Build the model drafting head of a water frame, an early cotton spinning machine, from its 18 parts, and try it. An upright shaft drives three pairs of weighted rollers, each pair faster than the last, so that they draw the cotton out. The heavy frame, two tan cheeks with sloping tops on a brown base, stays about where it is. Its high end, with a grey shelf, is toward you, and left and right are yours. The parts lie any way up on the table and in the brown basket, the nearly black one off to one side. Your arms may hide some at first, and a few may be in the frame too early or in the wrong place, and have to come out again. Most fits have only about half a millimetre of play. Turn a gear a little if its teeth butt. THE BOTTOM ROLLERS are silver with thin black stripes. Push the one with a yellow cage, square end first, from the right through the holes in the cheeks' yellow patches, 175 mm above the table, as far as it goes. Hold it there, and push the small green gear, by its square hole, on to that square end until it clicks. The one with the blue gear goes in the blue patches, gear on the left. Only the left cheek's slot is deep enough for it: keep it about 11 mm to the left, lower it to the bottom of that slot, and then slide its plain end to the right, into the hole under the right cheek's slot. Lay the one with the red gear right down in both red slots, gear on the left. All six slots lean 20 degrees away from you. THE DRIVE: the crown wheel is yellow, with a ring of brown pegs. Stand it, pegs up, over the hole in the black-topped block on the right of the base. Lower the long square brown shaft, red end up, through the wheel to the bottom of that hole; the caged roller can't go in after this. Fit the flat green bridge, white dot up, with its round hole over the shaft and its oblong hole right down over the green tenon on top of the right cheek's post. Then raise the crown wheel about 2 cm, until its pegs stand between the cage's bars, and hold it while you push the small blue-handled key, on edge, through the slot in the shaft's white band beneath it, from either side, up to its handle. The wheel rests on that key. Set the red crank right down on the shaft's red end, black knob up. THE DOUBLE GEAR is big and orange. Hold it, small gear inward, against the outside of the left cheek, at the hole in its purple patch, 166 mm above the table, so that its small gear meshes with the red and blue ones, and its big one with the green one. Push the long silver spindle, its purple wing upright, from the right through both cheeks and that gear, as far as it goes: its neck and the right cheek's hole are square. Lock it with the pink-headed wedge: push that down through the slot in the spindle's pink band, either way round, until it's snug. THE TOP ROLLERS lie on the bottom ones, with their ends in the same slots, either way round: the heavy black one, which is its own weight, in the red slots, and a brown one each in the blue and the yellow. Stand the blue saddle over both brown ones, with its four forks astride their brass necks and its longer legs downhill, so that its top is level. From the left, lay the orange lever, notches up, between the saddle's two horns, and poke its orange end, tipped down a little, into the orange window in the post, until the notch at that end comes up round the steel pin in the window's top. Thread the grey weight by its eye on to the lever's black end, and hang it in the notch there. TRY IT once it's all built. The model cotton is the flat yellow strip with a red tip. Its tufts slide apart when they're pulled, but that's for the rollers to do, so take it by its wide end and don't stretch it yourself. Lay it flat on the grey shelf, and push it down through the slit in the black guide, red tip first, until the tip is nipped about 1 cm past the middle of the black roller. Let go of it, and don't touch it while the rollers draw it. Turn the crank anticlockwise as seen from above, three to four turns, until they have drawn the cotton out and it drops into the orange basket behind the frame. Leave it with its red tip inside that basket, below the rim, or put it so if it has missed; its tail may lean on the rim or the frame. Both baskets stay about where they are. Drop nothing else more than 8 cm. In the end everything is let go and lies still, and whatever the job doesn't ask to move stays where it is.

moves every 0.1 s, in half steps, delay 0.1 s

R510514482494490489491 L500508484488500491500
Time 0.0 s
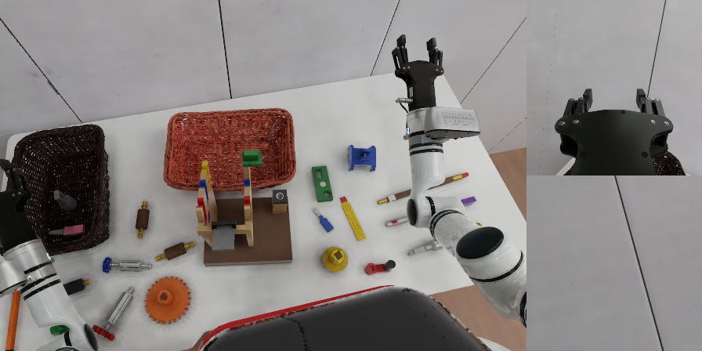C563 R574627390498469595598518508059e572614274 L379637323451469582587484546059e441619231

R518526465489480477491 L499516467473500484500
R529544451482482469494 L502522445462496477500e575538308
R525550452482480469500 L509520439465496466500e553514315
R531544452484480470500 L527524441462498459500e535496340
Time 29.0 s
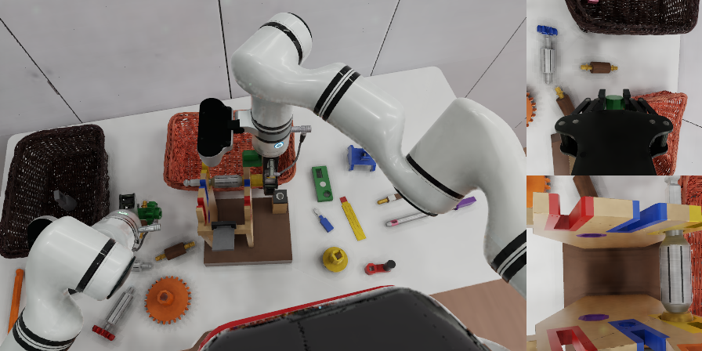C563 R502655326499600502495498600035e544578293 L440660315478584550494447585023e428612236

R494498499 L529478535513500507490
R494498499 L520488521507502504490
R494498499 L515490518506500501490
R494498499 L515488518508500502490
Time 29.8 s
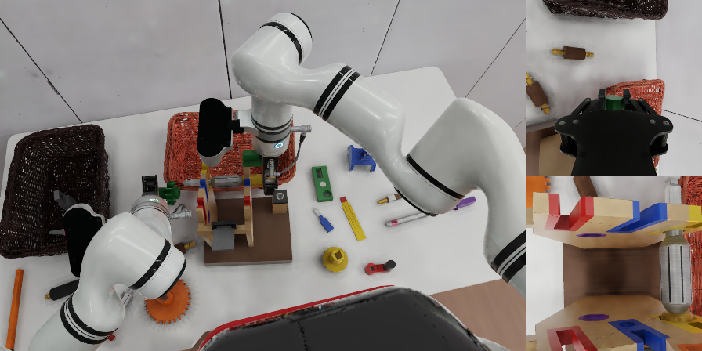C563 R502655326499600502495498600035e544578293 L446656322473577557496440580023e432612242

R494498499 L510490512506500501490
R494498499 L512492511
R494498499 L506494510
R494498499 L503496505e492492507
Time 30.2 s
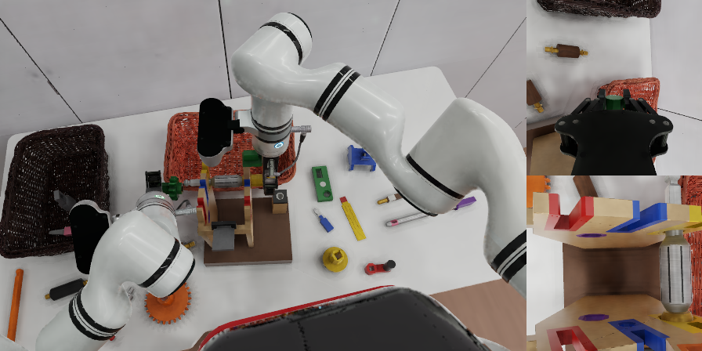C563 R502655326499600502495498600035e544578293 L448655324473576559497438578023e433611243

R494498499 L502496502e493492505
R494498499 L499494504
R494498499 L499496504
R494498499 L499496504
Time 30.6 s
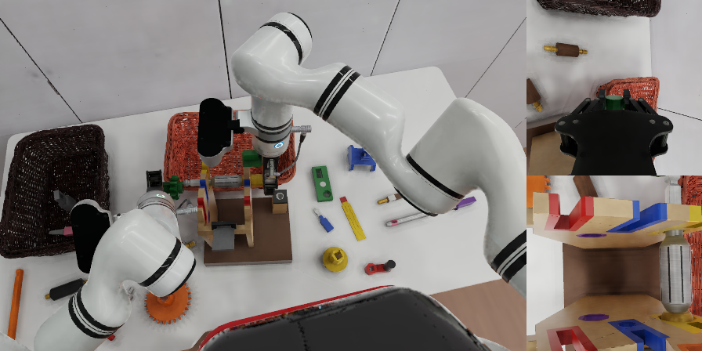C563 R502655326499600502495498600035e544578293 L448655324473576559496438578023e433611244

R494498499 L500496502
R494498499
R494498499
R494498499
R494498499
R494498499
R494498499
R494498499 L487508485499502506490
R494498499 L472514469497502512490
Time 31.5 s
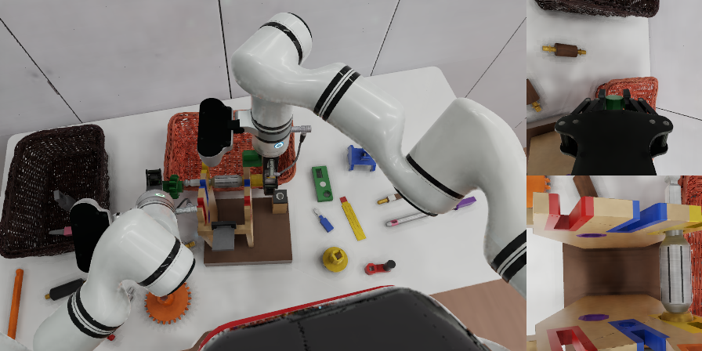C563 R502655326499600502495498600035e544578293 L448655323472575560498437578023e432611243

R494498499 L457524454494502517490
R494498499 L450526448493502521490
R494498499 L448528448493502521490
R494498499 L448526448492504519490
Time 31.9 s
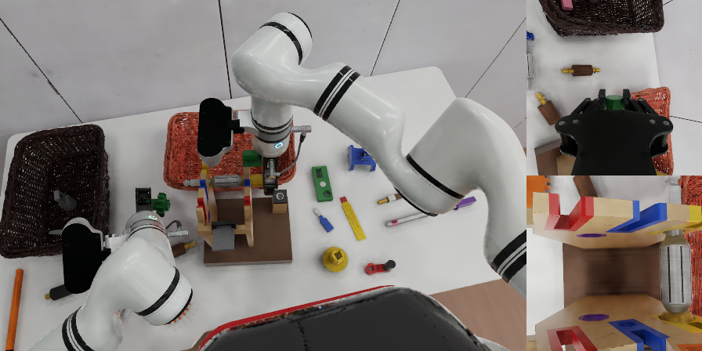C563 R502655326499600502495498600035e544578293 L439659314464573558508441580023e428612237

R494498499 L449526446492504519490
R494498499 L449526446494502519490
R494498499 L451528444494502519490
R494498499 L449526446493504521490
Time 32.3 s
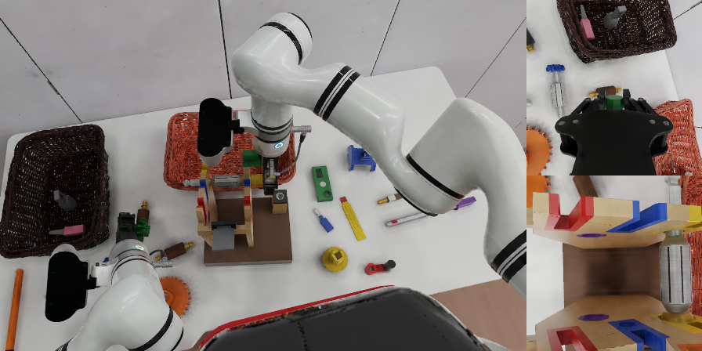C563 R502655326499600502495498600035e544578293 L429664304455570555517446582023e423612229

R494498499 L449526446491504521490
R494498499 L449526446492502519490e489504446
R494498499 L450526446494502519490e492504443
R494498499 L451530442494502519490
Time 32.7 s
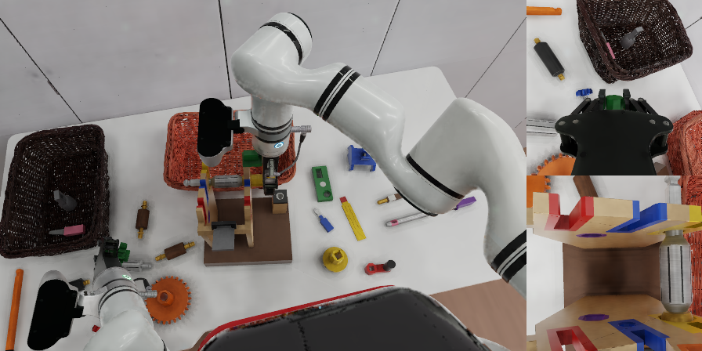C563 R502655326499600502495498600035e544578293 L420669294447566554527453584023e420611220

R494498499 L451528444492504519490
R494498499 L449526444491504521490
R494498499 L449526444491502521490
R494498499 L451528444492502519490
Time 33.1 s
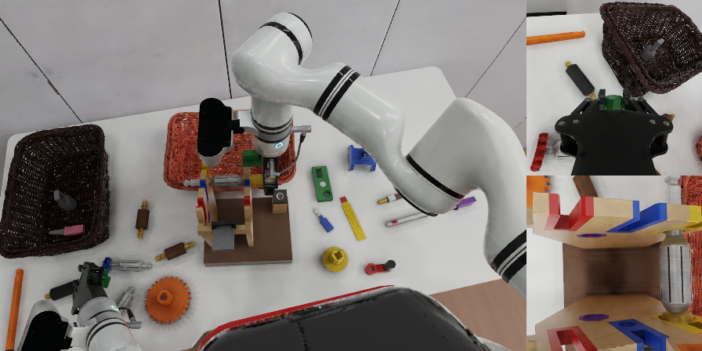C563 R502655326499600502495498600035e544578293 L410674283440561552535462586023e418610212

R494498499 L450526446494504519490e504498446
R494498499 L454524449494504519490e509500443
R494498499 L472520459494502511490
R494498499 L480516469494502509490
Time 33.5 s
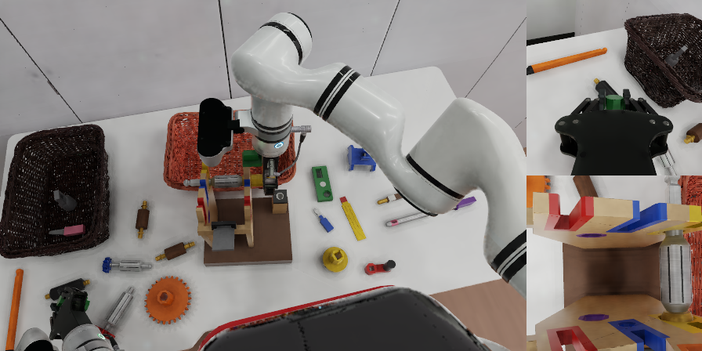C563 R502655326499600502495498600035e544578293 L402678274434556551540469586023e418610204

R494498499 L479512473496502509490
R494498499 L477514472496502509490e513502468
R494498499 L482512478496502507490e516504465
R494498499 L489512477497500505490
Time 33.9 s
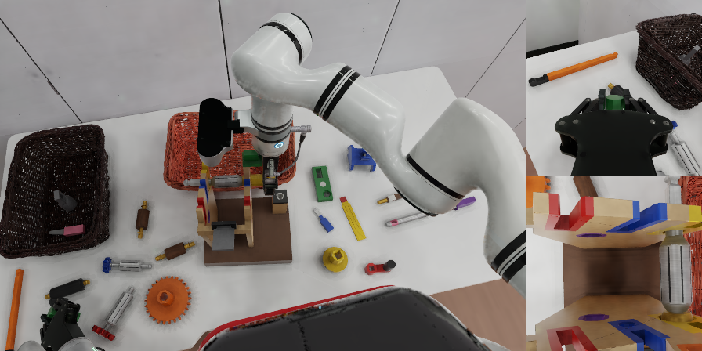C563 R502655326499600502495498600035e544578293 L397680270431552551544474586023e419610200

R494498499 L492510482
R494498499 L493508486497500503490
R494498499 L493508486
R494498499 L493508486499502504490e513504478
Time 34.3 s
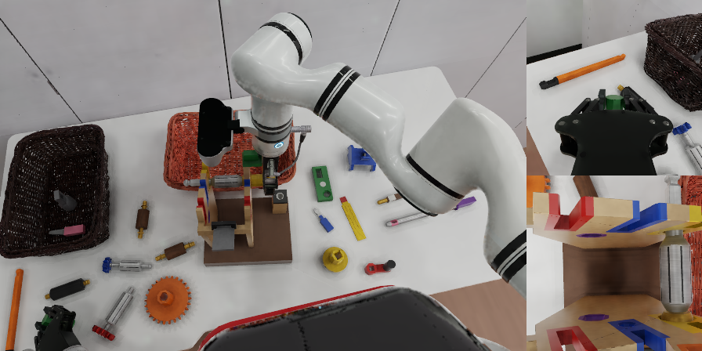C563 R502655326499600502495498600035e544578293 L395681267430551550544476586023e420610197

R494498499 L493508486499502504490e516504475
R494498499 L496506489
R494498499 L501504494
R494498499 L502502498
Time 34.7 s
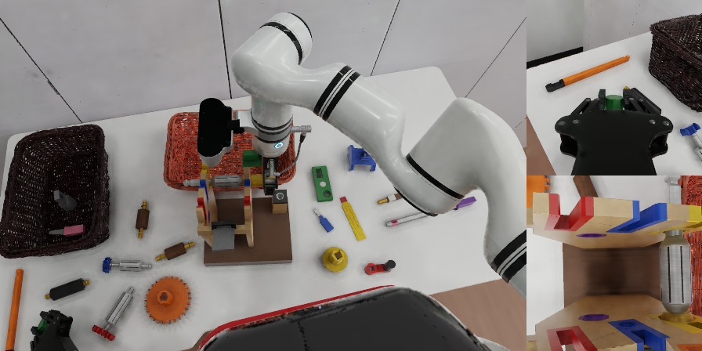C563 R502655326499600502495498600035e544578293 L394682266429550550545477586023e422610195

R494498499 L502504498
R494498499 L502502498
R494498499 L502502498
R494498499
R494498499
R494498499
R494498499
R494498499
R494498499
R494498499
R494498499 L500508500
R494498499 L500514500
R494498499 L500516502
R494498499 L499514504500500502490
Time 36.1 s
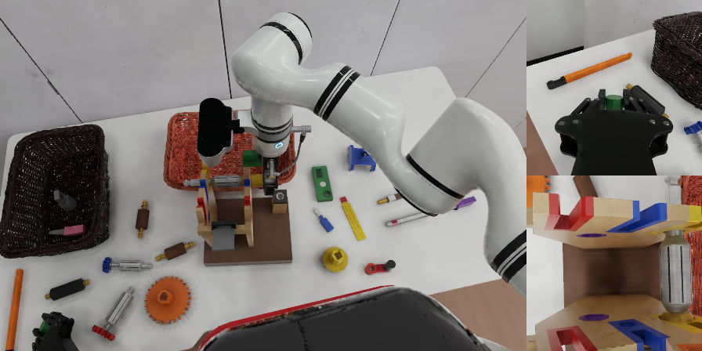C563 R502655326499600502495498600035e544578293 L394685265429550550545477586023e423611195

R494498499 L499512504e517510498
R494498499 L501510504e517510496
R494498499 L502512498
R494498499 L500508498
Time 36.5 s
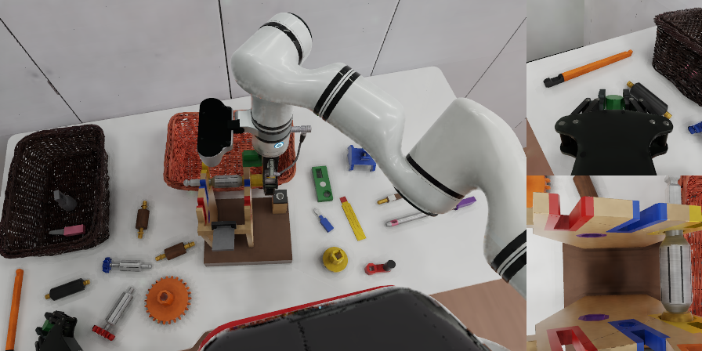C563 R502655326499600502495498600035e544578293 L394686266429549550545478586023e425612195

R494498499 L500506500
R494498499 L502506498
R494498499 L502506498
R494498499 L502506498
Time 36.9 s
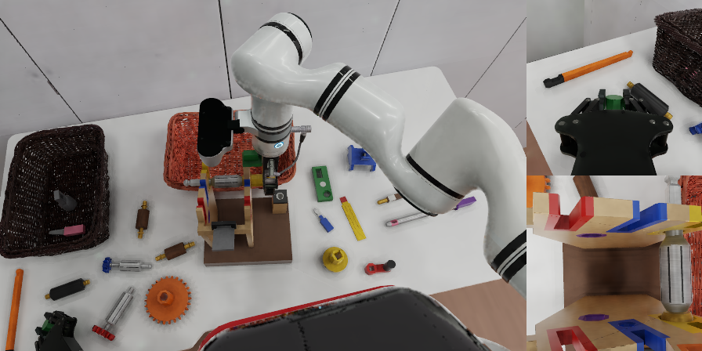C563 R502655326499600502495498600035e544578293 L393686266429549550545478586023e425612195

R494498499 L502506498
R494498499 L502506498
R494498499 L502506498
R494498499 L502504498
R494498499 L502504498
R494498499 L502504498
R494498499 L502504498
R494498499 L502504498
R494498499
R494498499 L500502500
R494498499 L500502500500500500514
R494498499 L502502500500500500514
R494498499 L502500500500500500512
R494498499 L500494502
R494498499 L498494502
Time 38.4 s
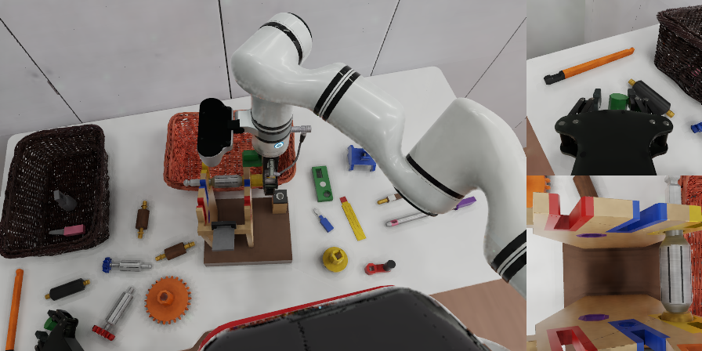C563 R502655326499600502495498600035e544578293 L394687266429550550545478587036e425612195

R494498499 L498494502
R494498499
R494498499 L512488490
R494498499 L527480481
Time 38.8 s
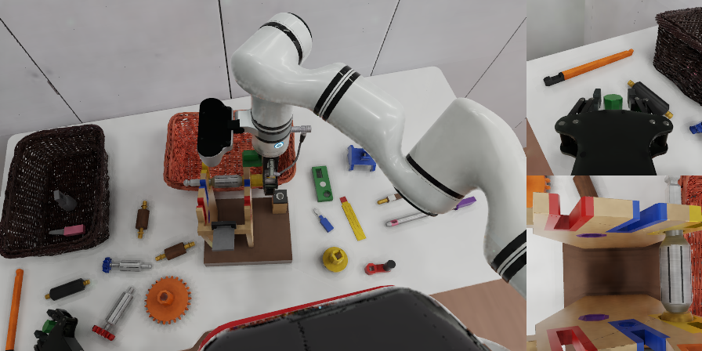C563 R502655326499600502495498600035e544578293 L395686266429549550545478586036e425612194

R494498499 L525482479
R494498499 L518488485
R494498499 L512492490e517500479
R494498499 L512494490e517500477
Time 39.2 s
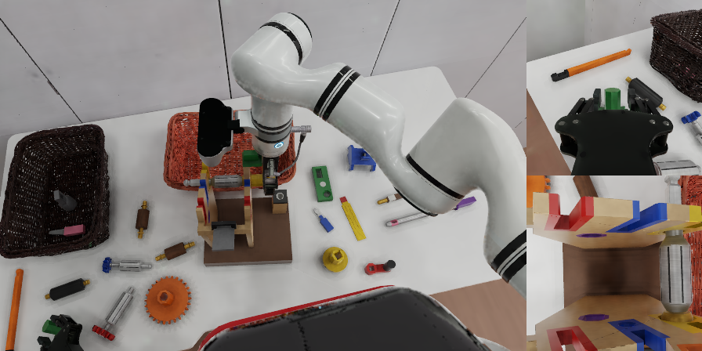C563 R502655326499600502495498600035e544578293 L398683263429549550546478586036e427612191

R494498499 L513496488
R494498499 L512494490
R494498499 L508496493
R494498499 L503498497
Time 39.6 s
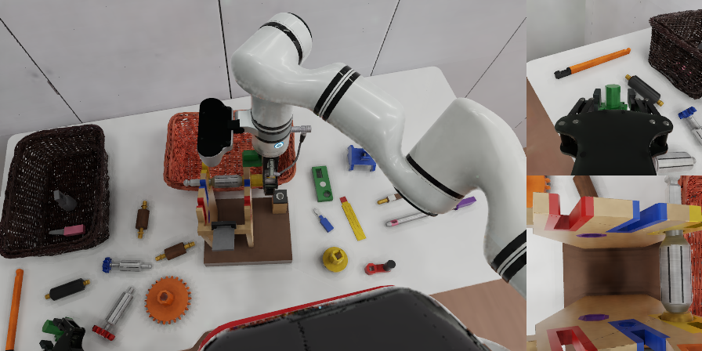C563 R502655326499600502495498600035e544578293 L400682261429549550545478586036e428612188

R494498499
R494498499
R494498499
R494498499
R494498499
R494498499
R494498499
R494498499
R494498499
R494498499
R494498499
R494498499
R494498499 L498500502496510489500
R494498499 L494500501491522475500
R494498499 L482498496488526473500
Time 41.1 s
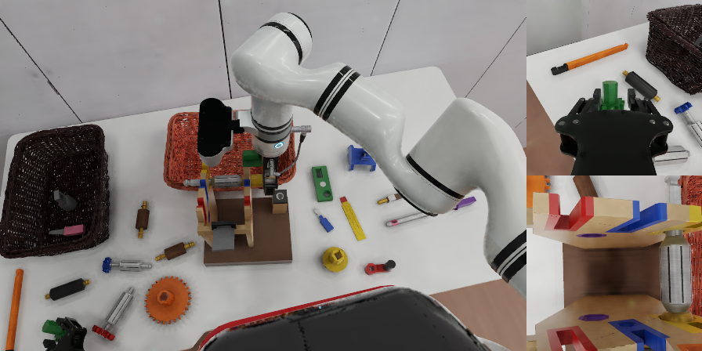C563 R502655326499600502495498600035e544578293 L402682262437557554549475583036e423606187

R494498499 L480496496487526475500
R494498499 L483494502490528473500e424394493
R494498499 L481494504490528473500e434390502
R494498499 L480494498487526475500
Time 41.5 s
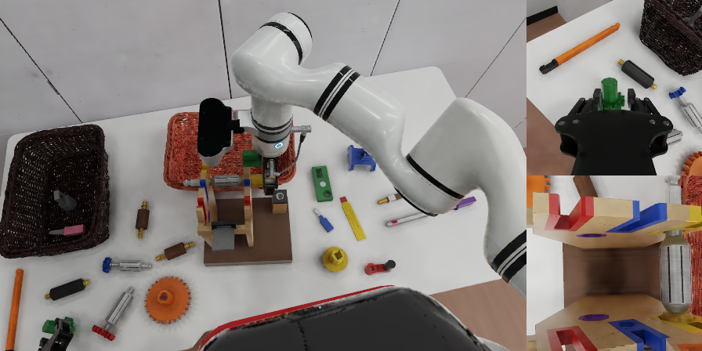C563 R502655326499600502495498600035e544578293 L400683262458570558557471576036e408589185

R494498499 L482494498487528475500
R494498499 L481492502489528475500
R494498499 L480494498487528477500
R494498499 L484496499487528475500
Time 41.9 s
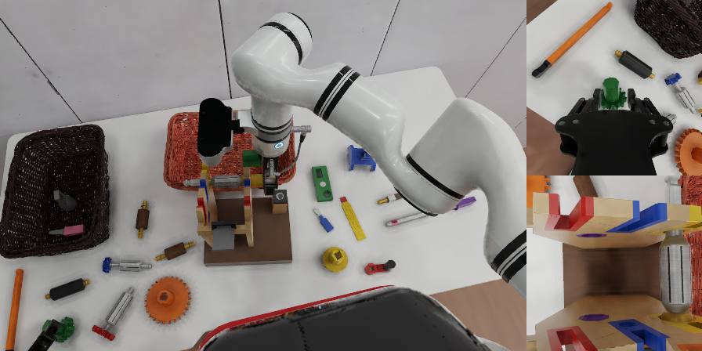C563 R502655326499600502495498600035e544578293 L398682261488582557565463567036e401571187

R494498499 L484496497488528473500
R494498499 L487502487488526473500
R494498499 L495504487488524471500
R494498499 L497502497488524469500
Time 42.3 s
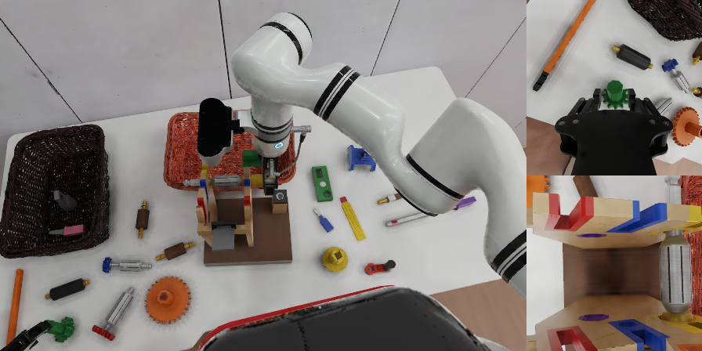C563 R502655326499600502495498600035e544578293 L395682259514586549569456557036e400572188

R494498499 L494496509490524469500
R494498499 L499492514496514481500
R494498499 L504494517499504494500
R494498499 L505498507
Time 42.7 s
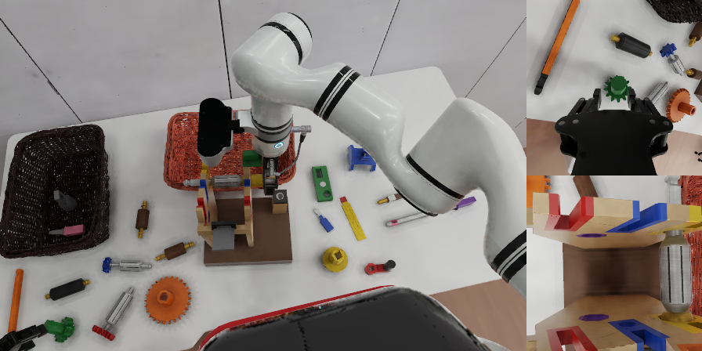C563 R502655326499600502495498600035e544578293 L394682260531585543569449552036e399577196

R494498499 L499498504
R494498499 L497496503
R494498499 L497498503
R494498499
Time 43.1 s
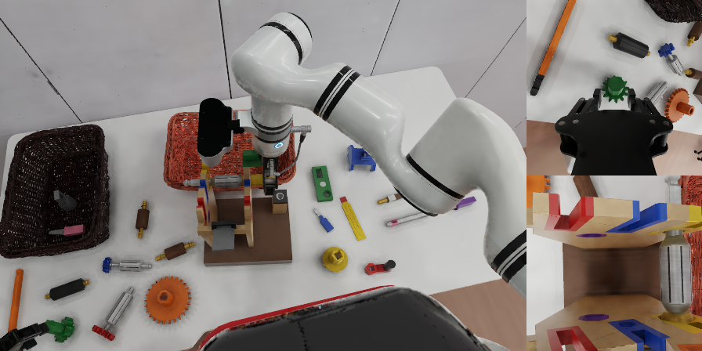C563 R502655326499600502495498600035e544578293 L395682260531585542569449552036e399577196

R494498499
R494498499
R494498499
R494498499
R494498499
R494498499
R494498499 L505514507500496498500
R494498499 L508524512502494498500
R494498499 L510526512502494500500
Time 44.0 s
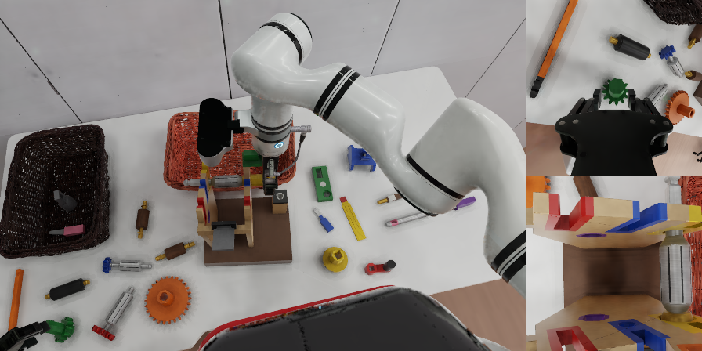C563 R502655326499600502495498600035e544578293 L395684262530585543568449553036e399579197

R494498499 L508522510
R494498499 L507518508500496500500
R494498499 L504516509
R494498499 L503514507
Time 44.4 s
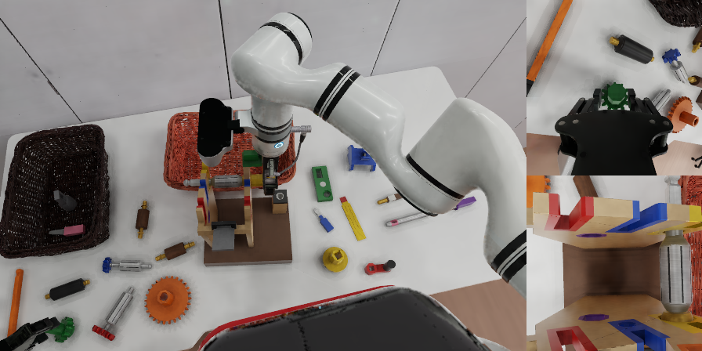C563 R502655326499600502495498600035e544578293 L396688263529585544566449555036e400582197

R494498499 L505514507
R494498499 L505514507
R494498499 L503510507
R494498499 L501504504500498500465
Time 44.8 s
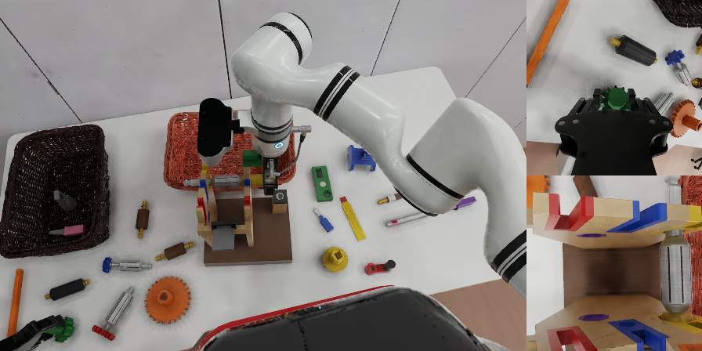C563 R502655326499600502495498600035e544578293 L397690264529585544566449555036e400584198

R494498499 L500502502500498500465
R494498499 L500500500500500500477
R494498499 L498500498500500500479
R494498499 L498500500500500500479
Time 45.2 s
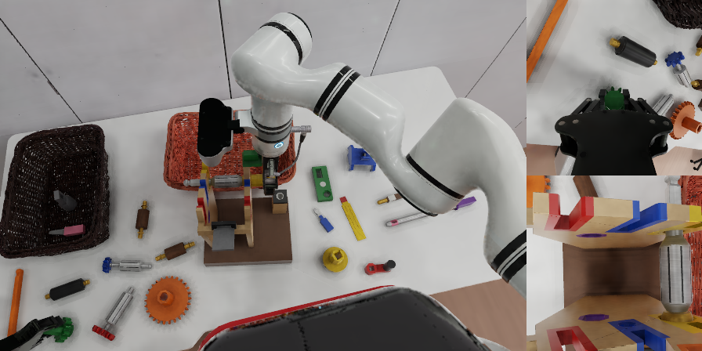C563 R502655326499600502495498600035e544578293 L397690265529585545566449555022e400584199

R494498499 L498500500500500500479
R494498499
R494498499
R494498499
R494498499
R494498499
R494498499
R494498499
R494498499
R494498499
R494498499
R494498499
R494498499
R494498499
R494500499 L502472500
R494498499 L503446503
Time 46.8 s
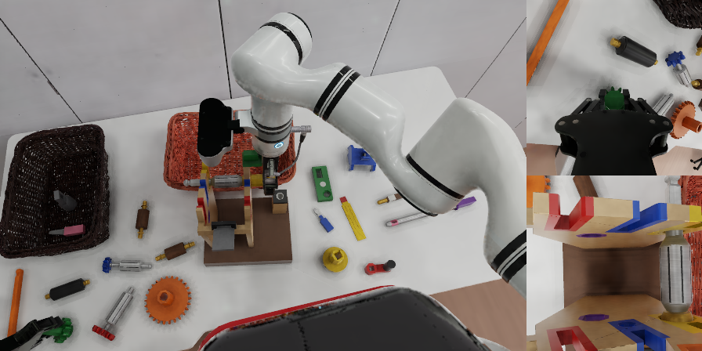C563 R502655326499600502495498600035e544578293 L398688265529585545565448555022e399582199

R494498499 L517446518497498493490
R494498499 L531460536495494487490
R494498499 L545466549496494483490
R494498499 L546468553498494483490
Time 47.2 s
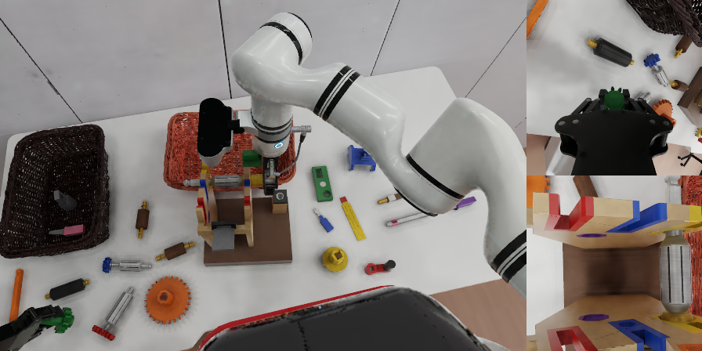C563 R502655326499600502495498600035e544578293 L403680271534583544559445560022e397577201

R494498499 L548472552498494483490
R494498499 L552472552496494481490
R494498499 L532482534499498487490
R494498499 L531482536499498487490
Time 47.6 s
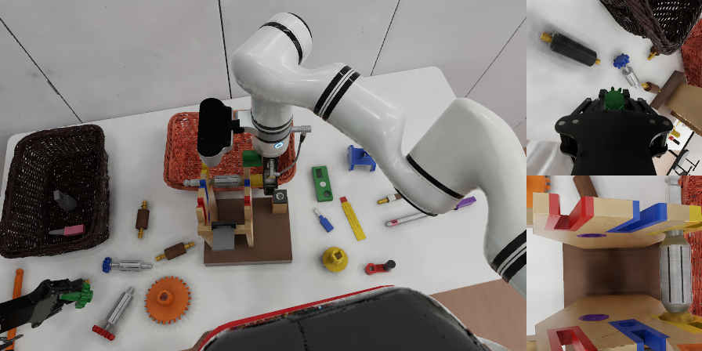C563 R502655326499600502495498600035e544578293 L411675281541580544550440563022e396576207

R494498499 L540480542495494485490
R494498499 L553472555496494481490
R494498499 L534484532499498487490
R494498499 L534484532499498487490
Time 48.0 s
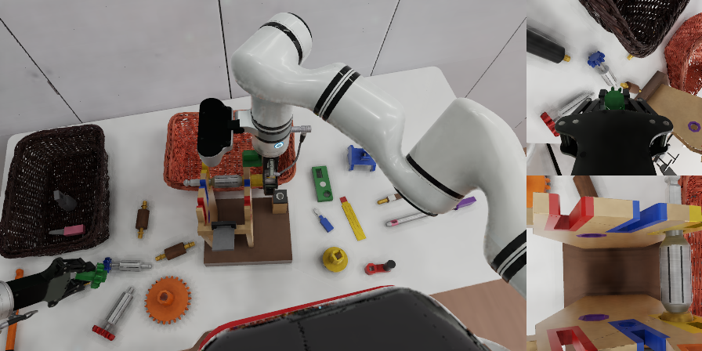C563 R502655326499600502495498600035e544578293 L418671289547577544541437566022e396576213

R494498499 L540480542495494485490
R494498499 L553472557496494481490
R494498499 L533484534499496487490
R494498499 L534484532499496487490
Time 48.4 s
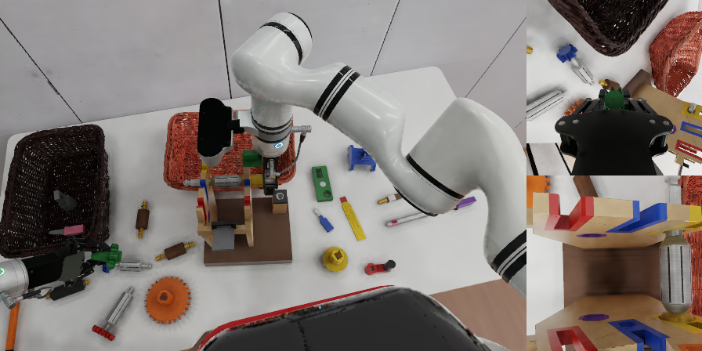C563 R502655326499600502495498600035e544578293 L425668297553573544532435569022e397578219

R494498499 L542480540495494485490
R494498499 L554472553496494481490
R494498499 L534482532497498487490
R494498499 L534484532497496487490
